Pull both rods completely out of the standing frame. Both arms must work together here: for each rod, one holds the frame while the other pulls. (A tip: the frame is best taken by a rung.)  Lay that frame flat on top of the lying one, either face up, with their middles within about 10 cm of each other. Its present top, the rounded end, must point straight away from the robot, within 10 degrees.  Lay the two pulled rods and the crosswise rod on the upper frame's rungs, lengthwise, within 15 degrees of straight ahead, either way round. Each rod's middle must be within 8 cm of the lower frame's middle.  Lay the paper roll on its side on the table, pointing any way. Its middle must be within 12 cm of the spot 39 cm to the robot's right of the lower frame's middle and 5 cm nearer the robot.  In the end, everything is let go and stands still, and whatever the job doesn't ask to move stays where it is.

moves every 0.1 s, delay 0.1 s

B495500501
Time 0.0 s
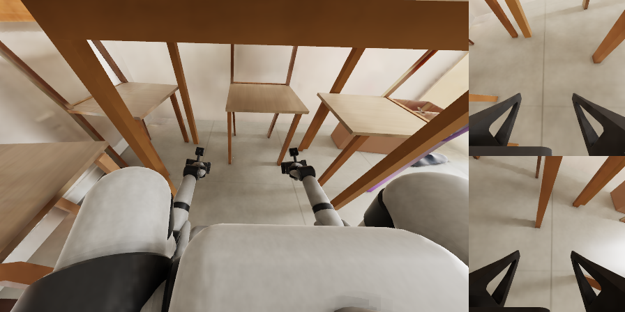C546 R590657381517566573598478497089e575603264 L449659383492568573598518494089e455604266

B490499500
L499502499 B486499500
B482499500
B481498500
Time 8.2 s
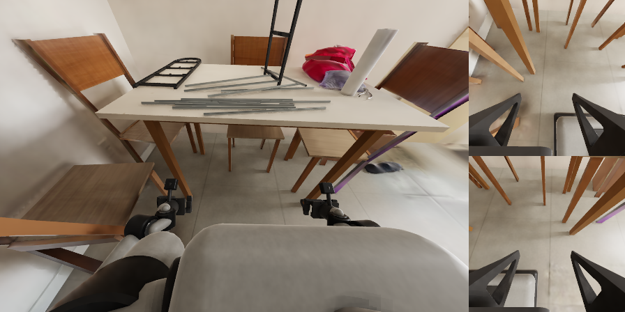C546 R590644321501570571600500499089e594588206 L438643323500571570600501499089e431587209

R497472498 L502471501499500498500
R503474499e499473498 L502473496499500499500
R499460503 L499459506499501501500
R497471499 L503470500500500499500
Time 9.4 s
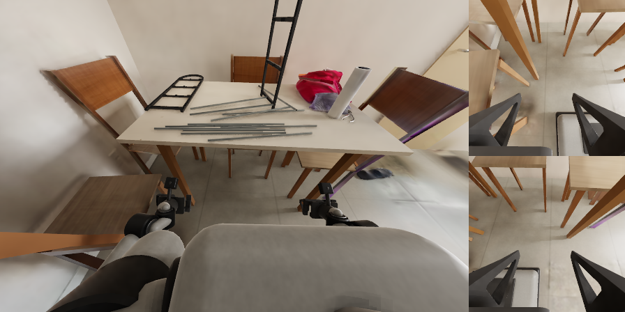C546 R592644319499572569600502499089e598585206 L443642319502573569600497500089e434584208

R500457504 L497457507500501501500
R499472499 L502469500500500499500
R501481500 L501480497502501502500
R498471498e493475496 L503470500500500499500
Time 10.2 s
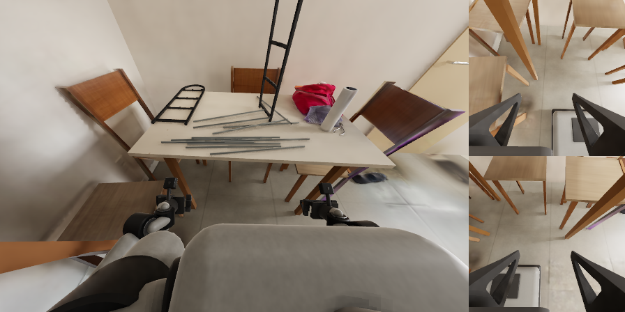C546 R595641321501571570600500498089e597586206 L443639323500572569600500499089e434583210

R498471499 L503470501500500499500
R503472500e491476497 L502471497500499499500
R499457502 L498457506499501502500
R498472499 L503469500501500499500
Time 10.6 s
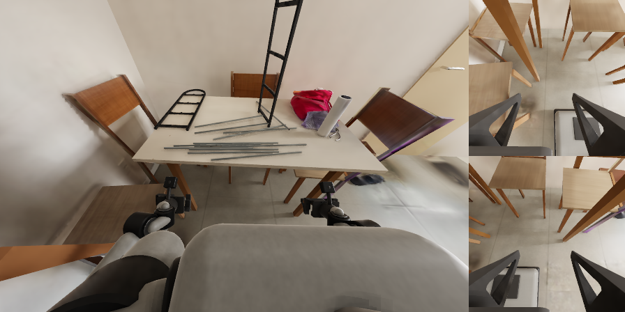C546 R590646321500571571600501499089e593590207 L439644323501572569600499500089e430587211

R501482500 L500479498503501502500
R498472499e488478495 L503469500500500499500
R503472500e484481495 L502471497500499498500
R501456502 L498457507499501502500
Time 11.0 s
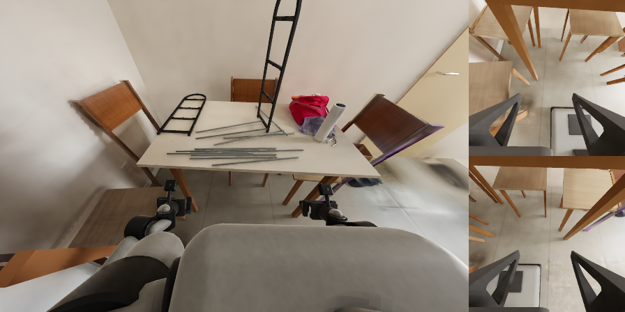C546 R593644318500571570600500499089e597587204 L441641320500571570600501499089e435585206

R500471500 L503470499500500499500
R501480502 L501479498502502502500
R498472499500499500500e488479496 L502470501500503499500
R503472500e484481495 L503473498499503498500
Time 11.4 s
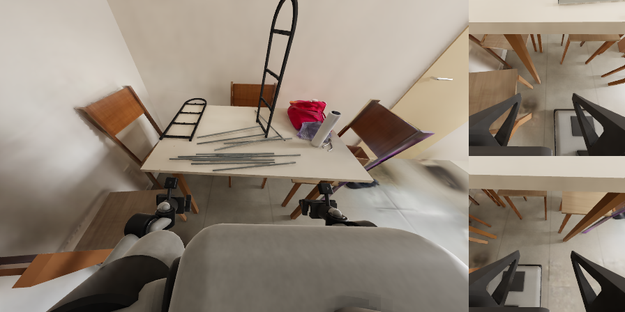C546 R590644317500572570600502499089e593585203 L441642319503572569600497498089e431583207

R500458502501499499500 L498459505498506502500
R500473500 L503471499499503500500
R500461504497491499500 L501464503498510502500
R496456503493485501500e529452513 L505458505496516500500
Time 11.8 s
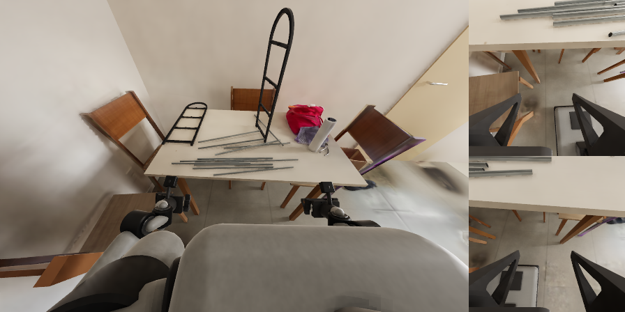C546 R587647321496572569600502503089e591590208 L438643323507573568600500490089e427586212

R499453513499481496500e539451515 L503460512502518504500
R492466515504481496500 L506471516509517505500
R492478515508483497500 L507481516512517504500
R496482518511483495500 L508485515511516504500
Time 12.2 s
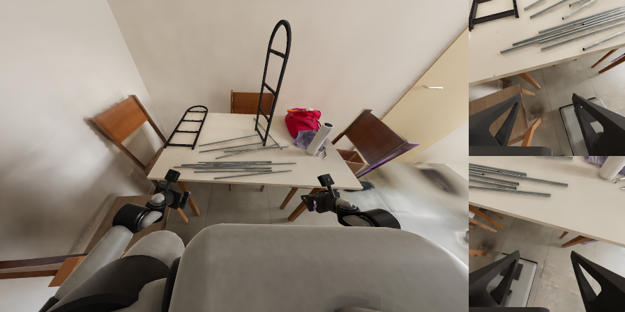C547 R589632321483570569596496528089e601580205 L442632324520568571593509466089e428580207

R494484517511483495500 L508484514512516504500
R493484514510484495500 L508485512511517505500e502503499
R492486510513486495500e489509493 L508487509513515504500
R493489506516488495500e480516487 L508489506515513504500
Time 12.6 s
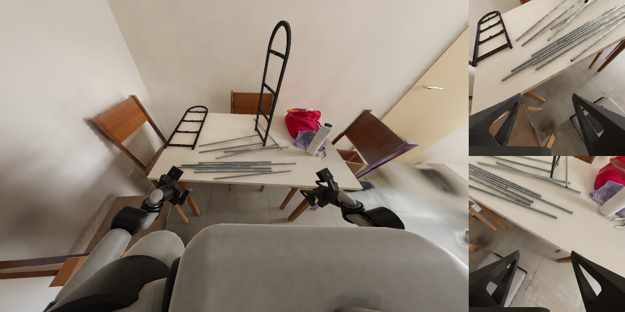C547 R586626328471559575586481548089e601579205 L445626330532557576583523448089e430582205

R494490503516490496500 L508492502516511504500e517513491
R495489502516491496500 L508492502516511504500
R492490501516490496500e484511493 L508491501516511504500
R491491499516490496500 L509492500516512505500e507508501
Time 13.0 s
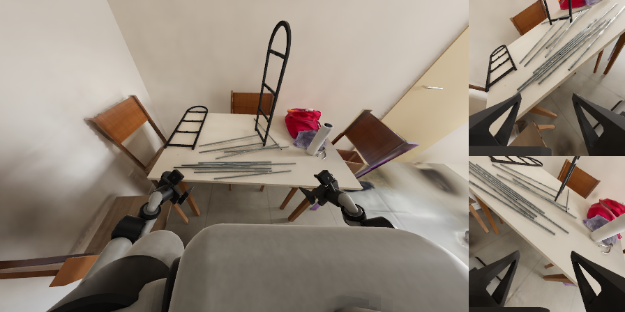C547 R582621329462543582577465553089e595583202 L448622331541540582573540444089e434585204

R492490500517490495500 L510492500516512505500e509511503
R491490500517489495500 L509491501516511504500
R491490500516490495500e493511505 L509488502517512505500
R491488501517490495500e491514508 L510489501517512505500
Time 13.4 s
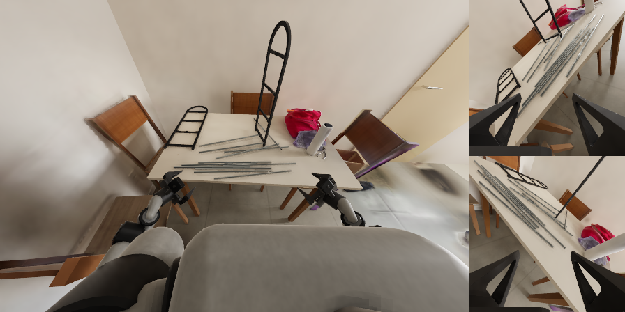C547 R579618328452526584566447554089e593586202 L452619330553524581560557443089e436587206

R495492501510494498500 L508490501514509504500e504511512
R501498502503498499500 L507491501512508503500e507512511
R499498501 L507492501511507503500
Re489509499 L505496501507505502500
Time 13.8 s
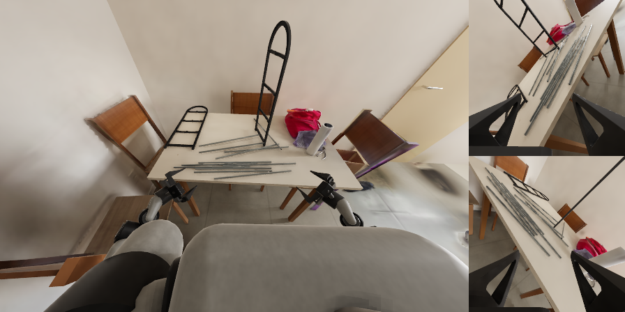C547 R577616329448519583562441552089e591588203 L454617330562513577550570448089e436590210

Re489509499 L503496501503502501500
R501498501 L501498501
hold
hold
